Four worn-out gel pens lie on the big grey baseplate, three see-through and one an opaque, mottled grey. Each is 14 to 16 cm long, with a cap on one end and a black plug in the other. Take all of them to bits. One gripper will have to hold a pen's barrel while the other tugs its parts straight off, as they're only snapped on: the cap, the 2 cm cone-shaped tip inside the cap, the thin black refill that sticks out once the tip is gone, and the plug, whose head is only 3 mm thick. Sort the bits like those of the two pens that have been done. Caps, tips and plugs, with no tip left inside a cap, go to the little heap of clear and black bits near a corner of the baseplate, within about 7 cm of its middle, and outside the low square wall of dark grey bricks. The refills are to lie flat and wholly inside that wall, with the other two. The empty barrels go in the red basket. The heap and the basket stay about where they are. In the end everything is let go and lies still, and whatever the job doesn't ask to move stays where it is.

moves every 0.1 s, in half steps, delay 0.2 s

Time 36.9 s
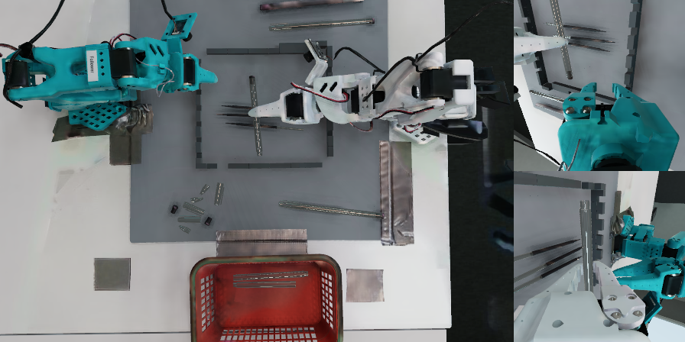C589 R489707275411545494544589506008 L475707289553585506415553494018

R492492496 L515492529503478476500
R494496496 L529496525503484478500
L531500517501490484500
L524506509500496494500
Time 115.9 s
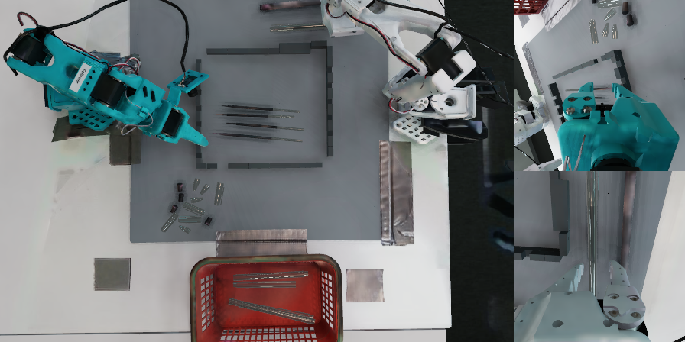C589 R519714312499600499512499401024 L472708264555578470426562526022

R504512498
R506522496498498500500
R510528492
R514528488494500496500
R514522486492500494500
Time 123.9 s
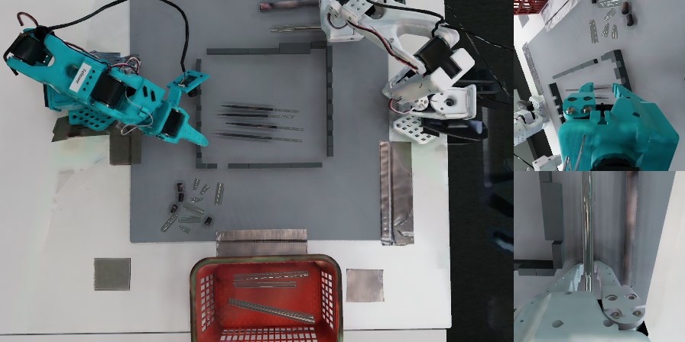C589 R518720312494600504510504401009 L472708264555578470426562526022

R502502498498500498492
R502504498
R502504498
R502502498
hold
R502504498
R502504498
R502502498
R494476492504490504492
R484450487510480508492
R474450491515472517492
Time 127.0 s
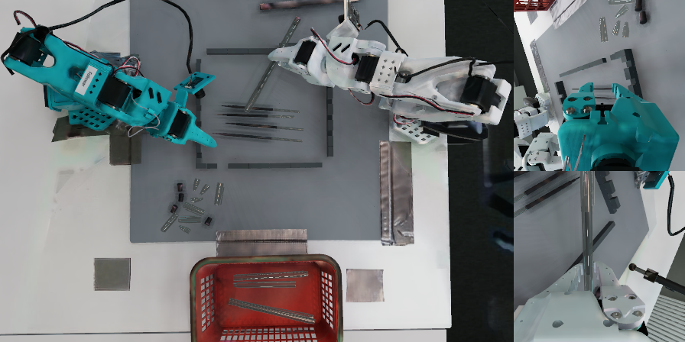C589 R495707295425562521555577468009 L477708263560573469429567522022

R478492487515484517492 L526500497498496496500
R484494491512490514492 L522500497498496494500
R488494496508492510492 L516500499
R488492496510494510492 L514500502498496498500
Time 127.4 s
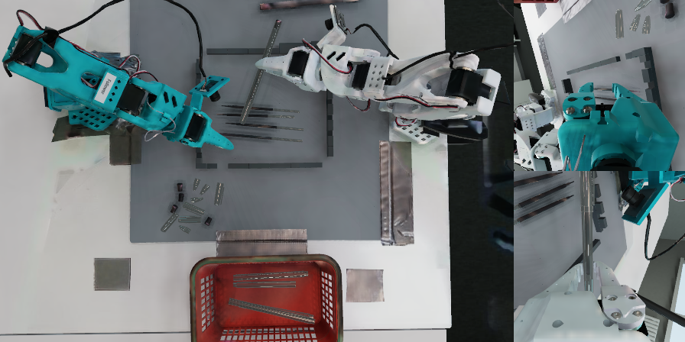C589 R491706292416551519548586483009 L483708263564571470431570519022

R486490494510492512492 L514498506498494496500
R486492494510492510492 L514498506498494496500
R486492494510492510492 L514498506498494496500
R484490495510494512492 L514498506498494498500
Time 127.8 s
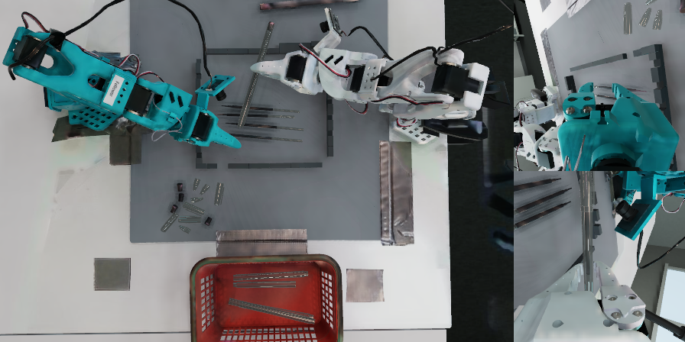C589 R489706291413546517544589489009 L485708264567569472432572516022

R488490498506496508492 L510498502
R492490502504498506492 L504498500
R490488502504498506492
R490488502504500506492
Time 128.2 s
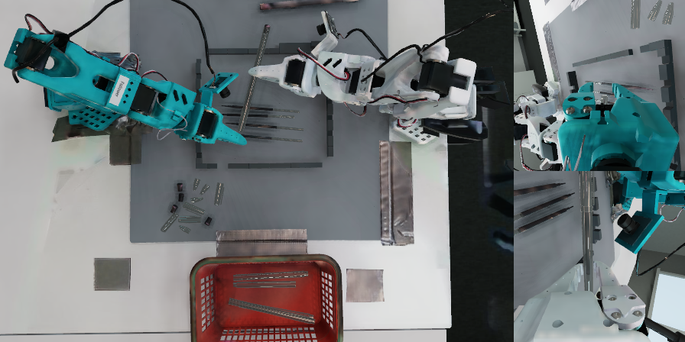C589 R489707290411543516543590493009 L487708265568569473432572514022

R490488502504500506492
R492488502502500506492
R496492502
R496494500
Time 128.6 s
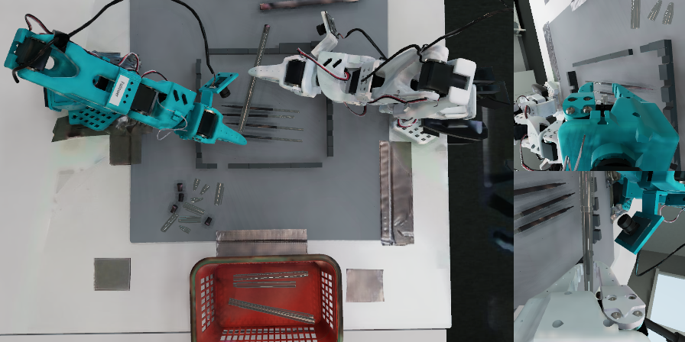C589 R489707290411543516543590493009 L487708265568569473432572514022

R496494500
R498496500
hold
L506506510506500498500
L507512520510498496500
L505514520510498498500
L503508518508498500500
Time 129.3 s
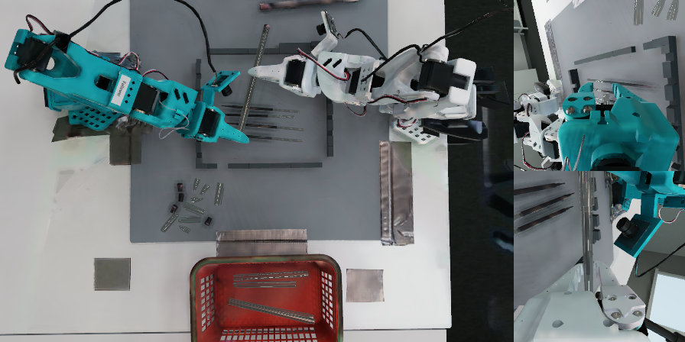C589 R489707290411543516543590493009 L488708266570567476435574515022

L501506516506496502500
L501506520506494502500
L501504518504494500500
L502502512
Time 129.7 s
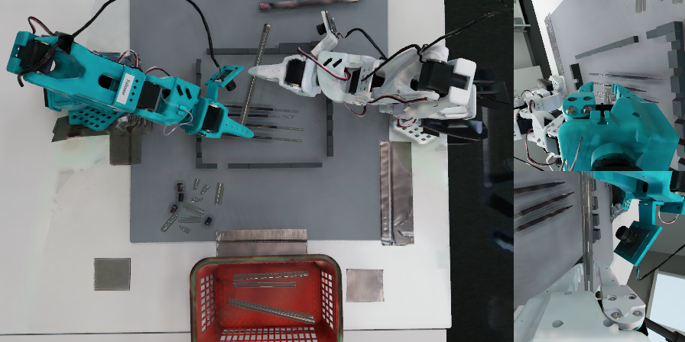C589 R489707290411543517543590493009 L489709268571567478436574518022

L502498500
L504496498502502502492
L504498498502502502492
L502496498502502500481
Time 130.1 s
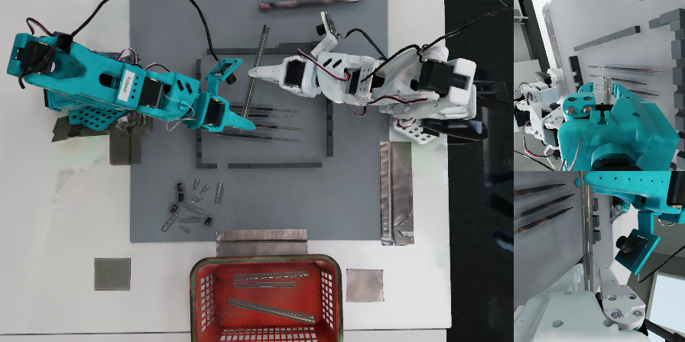C589 R489707290411543516543590494009 L490709270572567481435574516020

L500498500500502500485
L500498500500500500493
L500500498500502502493
L500500498502502502493
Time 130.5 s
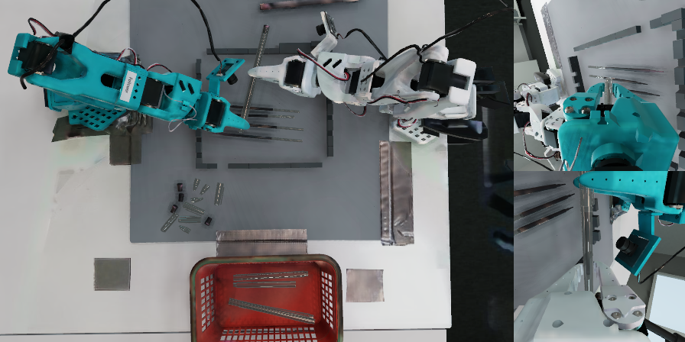C589 R489707290411543516543590494009 L490709270571568481434574516008

hold
hold
hold
hold
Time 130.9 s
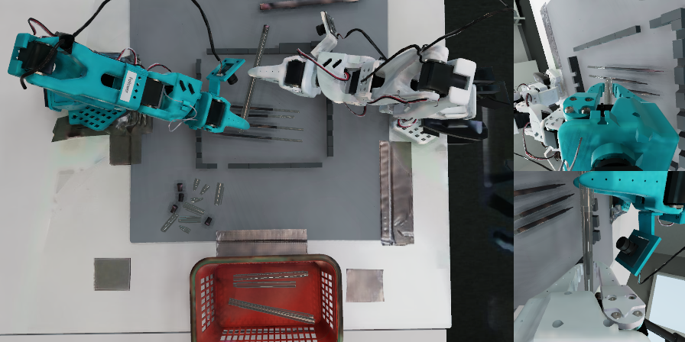C589 R489707290411543516543590494009 L490709270571568482434573517008

L496498488496504500493
L495498476492506500493
L491502466490508504493
L489504458490512504493
R502502506 L488504454490516504493
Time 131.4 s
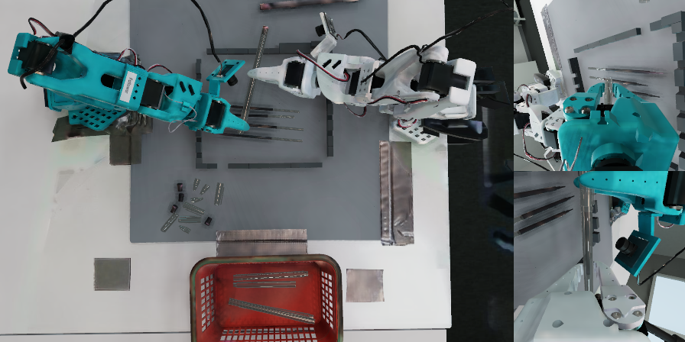C589 R488706288411542514542591495009 L490708269571568479434573515008

R502502508 L484504449490518504493
R502500512 L468506437492526512493
R500500494 L464508449495520520493
R500500494 L452510452499520528493
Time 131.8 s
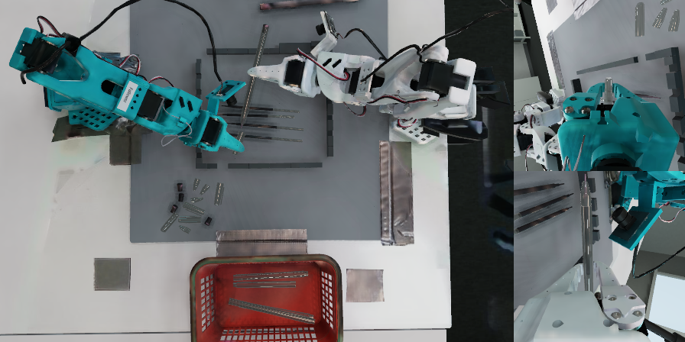C589 R489706290411543516542590494009 L487708259566568467434573518008

R498500496 L445508460499516530493
L443506464501514530493
L443506464503516530493
L443508464507516530493
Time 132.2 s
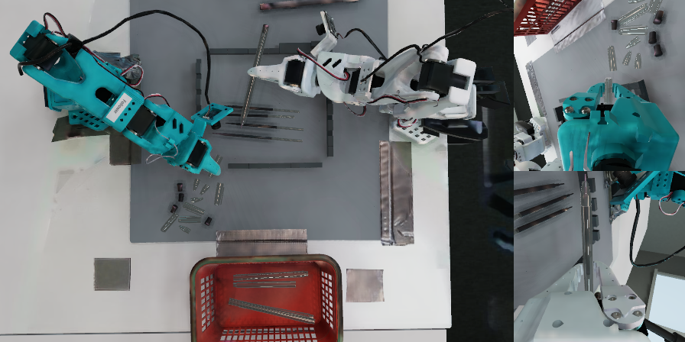C589 R489706290411543516542590494009 L477711251545581461422556527008

L441510464511516530493
L441512466515516529493
L447514474515514525493
L461512483513510516493
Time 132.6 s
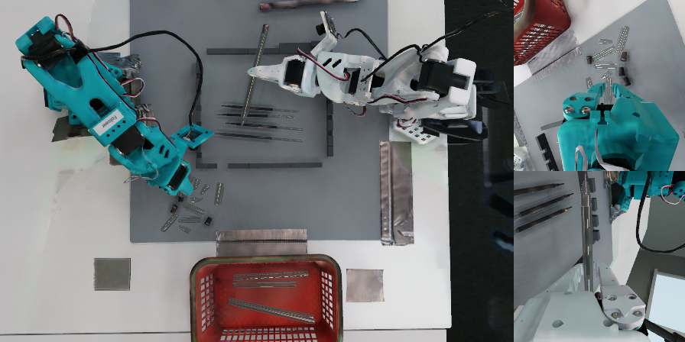C589 R489706290411543516542590494009 L466711243524589462416539538008

L468516487512508512493
L470520489512506512493
L474520491510504510493
L480516493508504508493
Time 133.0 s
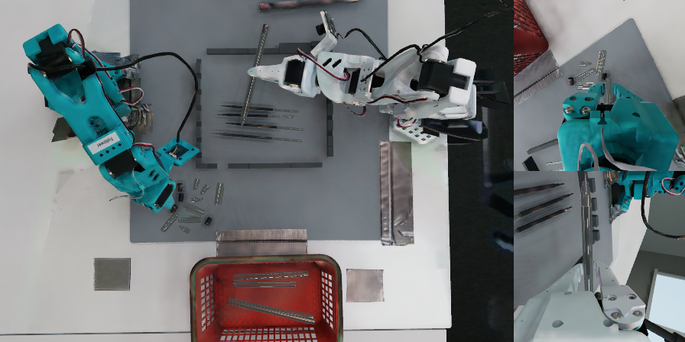C589 R489706290411543516542590494009 L460713240514594468415528545008

L484514495508504506493
L490514498
L494518502
L494518500
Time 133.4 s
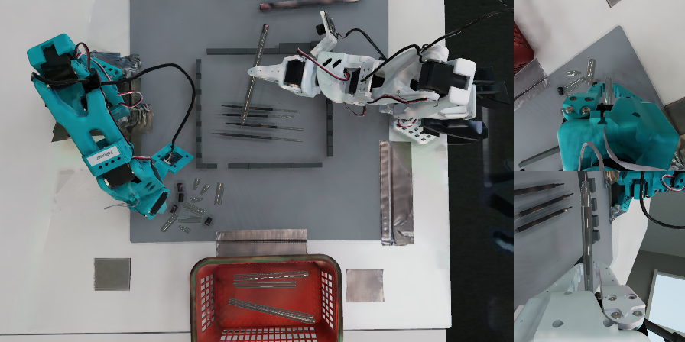C589 R489706290411543516542590494009 L457716239509596472416523549008

L494518502
L494514506502500502514
L494510506502500502510
L494506504502500502507
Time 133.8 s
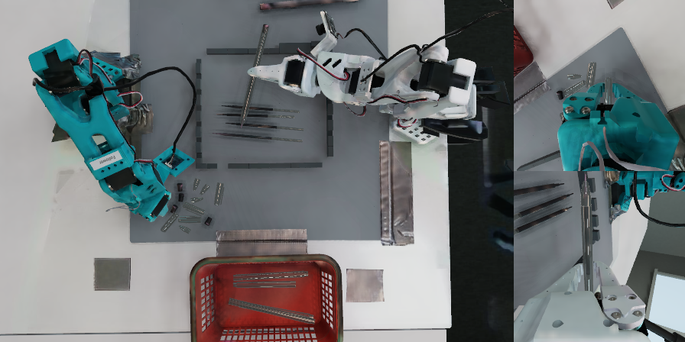C589 R489706290411543516542590494009 L457717238510595470416524548010

L494504504
L494506504
L494506502
L496502502
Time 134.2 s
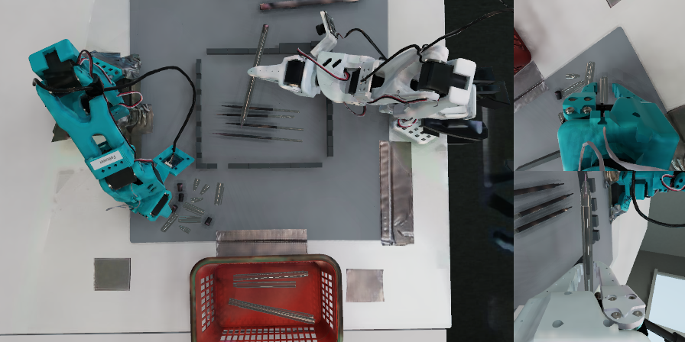C589 R489706290411543516542590494009 L457718238510595471416524548017

hold
hold
hold
hold
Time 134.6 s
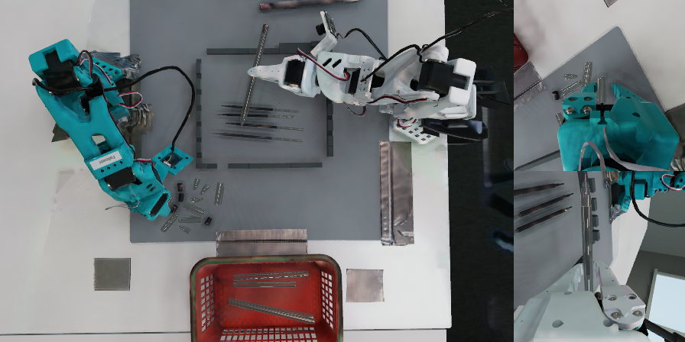C589 R489706290411543516542590494009 L457718238509595471416523548017

L508480506498498498500
L516460515494496496500
L535460527486490486500
L555474540481486475500
L537488531489488484500
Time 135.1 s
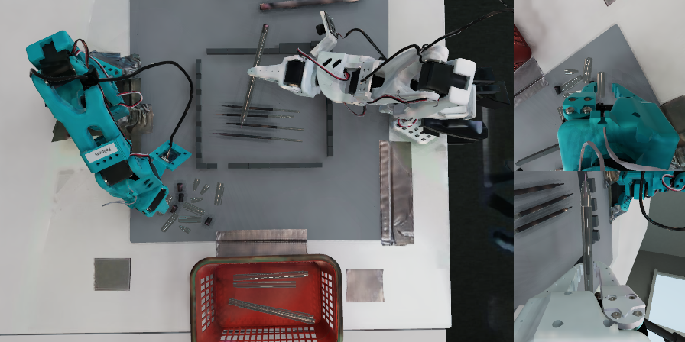C589 R489706290411543516542590494009 L459713241514593467416528545017

L537488527489486482500
L551488538489484474500
L558488546491480470500
L556488546493480466500
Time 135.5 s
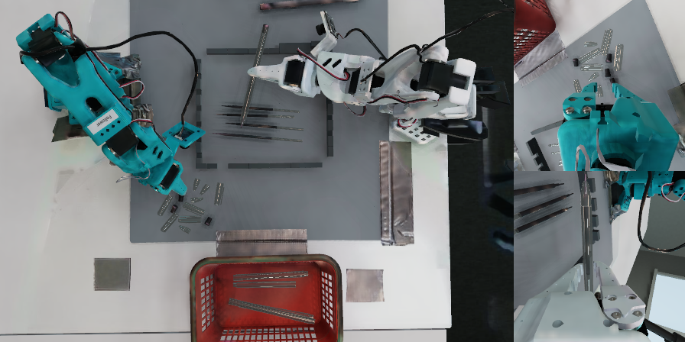C589 R489706290411543516542590494009 L467711248530588463417543535017

L554488548495480466500
L554490550499480468500
L554490550503480468505
L550492550507482470505
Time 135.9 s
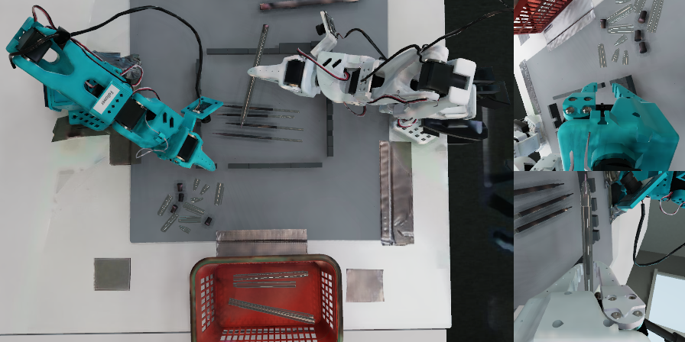C589 R489706290411543516542590494009 L479709257554577465426563523017

L531496533505488482500
L521506531506486494500
L521508535508486496500
L519508535508486498500
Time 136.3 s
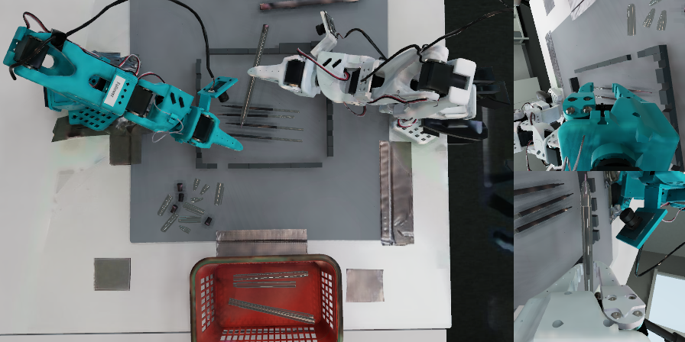C589 R489706290411543516542590494009 L486708264568568472434573518022

L517504529506488496500
L511500524506492498500
L509498522506492498500
L509496520506494498500
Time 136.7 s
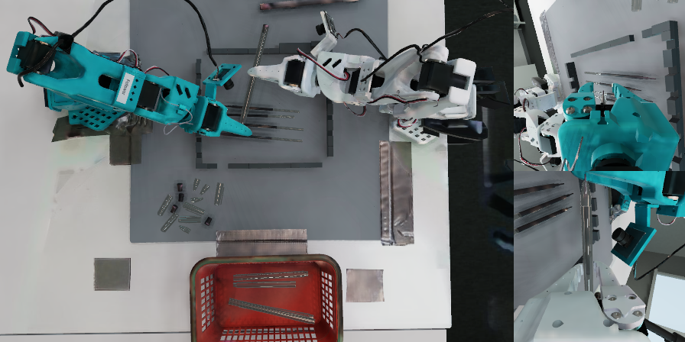C589 R489706290411543516542590494009 L489710269570568480433573516022

L507496520506494498500
L508494514504496498500
L506496508502498498489
L506494506502498498489
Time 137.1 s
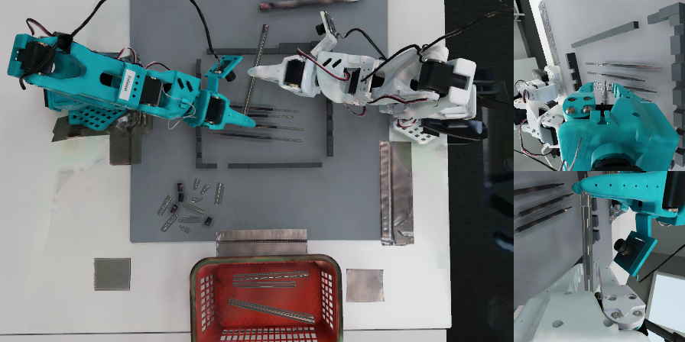C589 R489706290411543516542590494009 L490709272572568484434573516022

L506494506502498500482
L508492504502498500487
L506496504
L504498504
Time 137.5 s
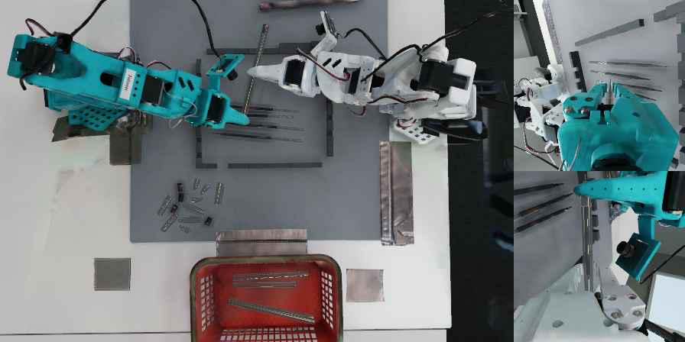C589 R489706290411543516542590494009 L491708272572568484434574515005

L504498506
L504498504
L504496504
L504496506
L502498504
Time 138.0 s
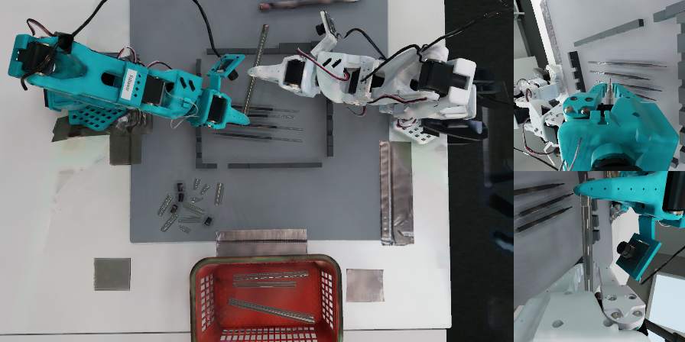C589 R489707290411543516542590494009 L491708272571568484434573516005

L502498504
L502498504
L502498502
hold
L498498490498504500496
L497498478496508500496
L493500470492510502496
L491500462490512502496
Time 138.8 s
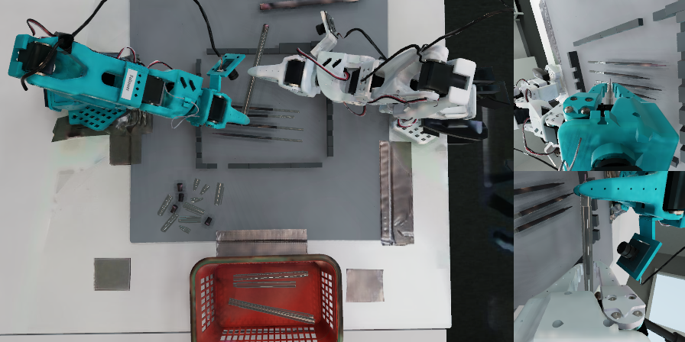C589 R489707290411543516542590494009 L491708272571569484433573516005

L490502454490514502496
R502502504 L488502452490516504496
R504502508 L478504437492522514496
R504502510 L467506423493528522496
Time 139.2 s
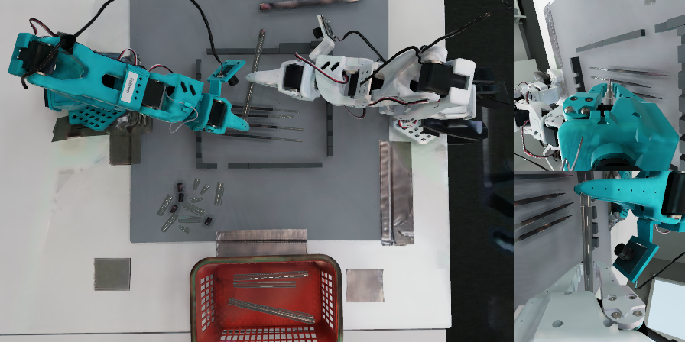C589 R488706287410542512542591496009 L491708269571568480433573512005

R502500510 L461508423493526530496
R498500490 L464512449497510538496
R498500490 L464510451501506540496
R500500494 L462510453503504540496
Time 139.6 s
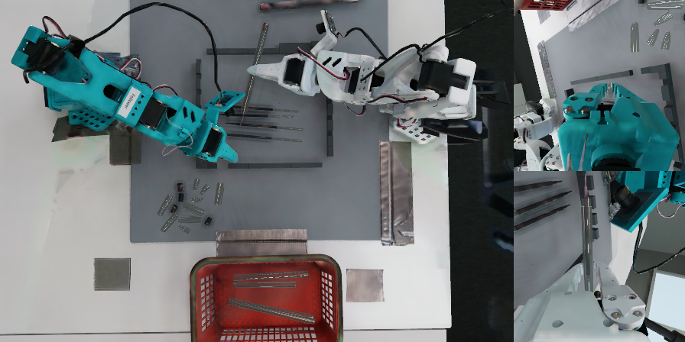C589 R488706290411542517542591493009 L485708255553578467423561518005

L460512453507504540496
L462512455509504536496
L473510469507504522496
L477516477507502518496
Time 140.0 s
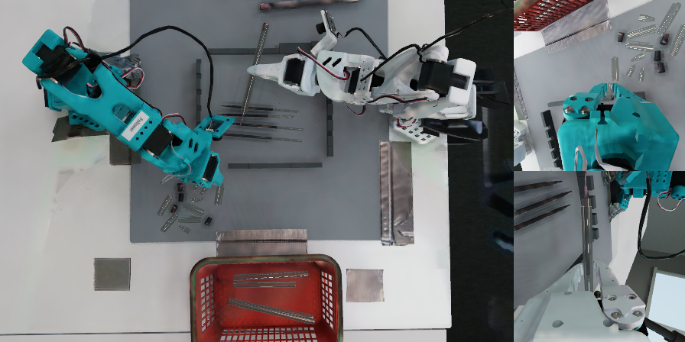C589 R488706290411542517542591494009 L479710247531590469409537519005

L475518479509500520496
L475518477509502518496
L479516481508502514496
L482512487506502510496
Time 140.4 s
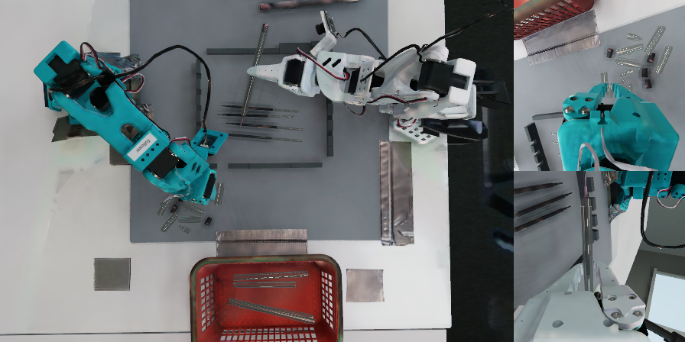C589 R488706290411542516542591494009 L476712243521594474405527519005

L484514493504502506496
L488518496
L488520496
L488520496
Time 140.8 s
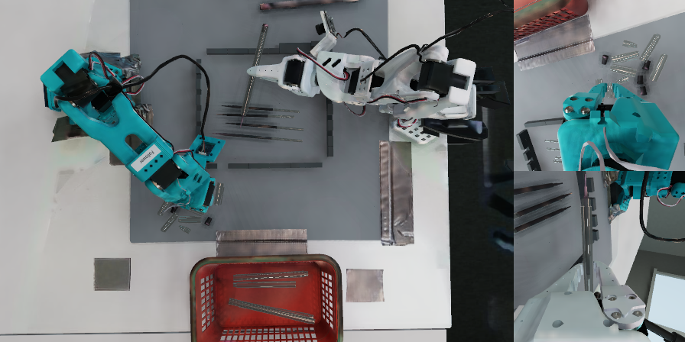C589 R488706290411542516542591494009 L476713242518595475405523519005

L488518498
L488512500502502502514
L488508498502504502510
L488506498502504502506
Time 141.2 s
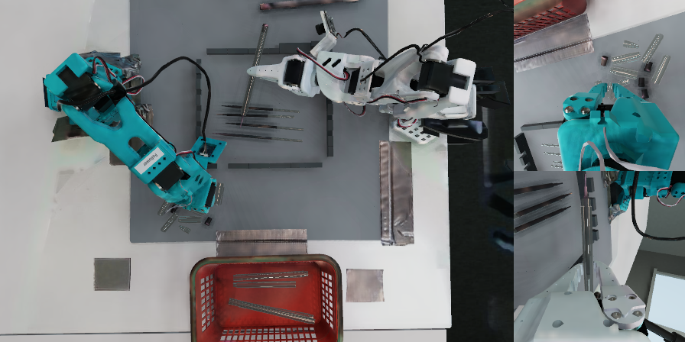C589 R488706290411542516542591494009 L476716242518595475405523519007

L488504496
L488504496
L488506498
L492504500
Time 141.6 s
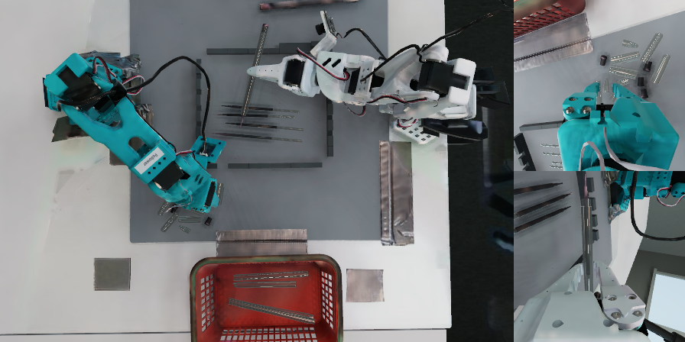C589 R488706290411542516542591494009 L475716241518595475405523520014

L496502498
hold
hold
hold
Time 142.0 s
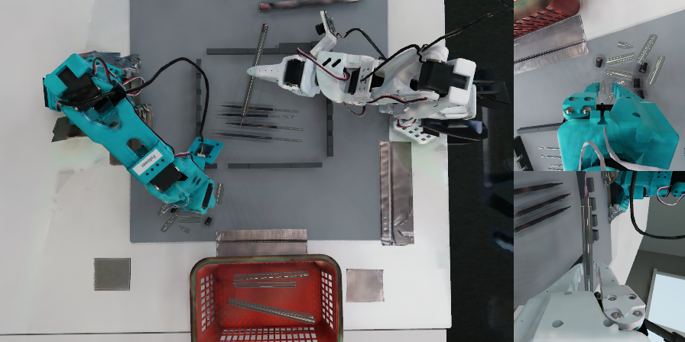C589 R488706290411542516542591494009 L474716241517596476405522521014

hold
L504478508496500494500
L507456516494502490500
L517462531489504478500
L525476543487504466500
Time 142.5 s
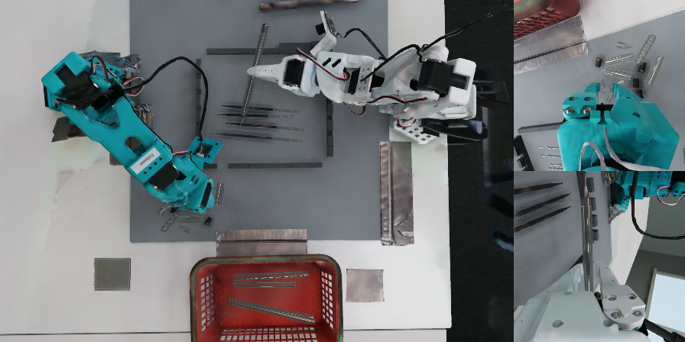C589 R488706290411542516542591494009 L474713242519595474406525522014

L528486549489500464504
L528486547491498462500
L526490549495498462505
L526490549497496460500
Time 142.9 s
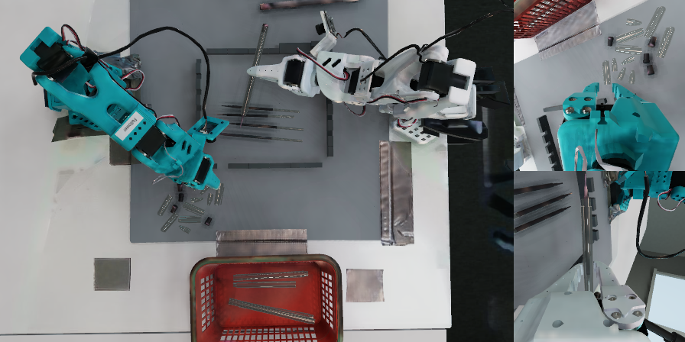C589 R488706290411542516542591494009 L479710250540585466415548522017

L526492549501492462500
L528494551505490462500
L528498553509484474500
L524502551510482490500
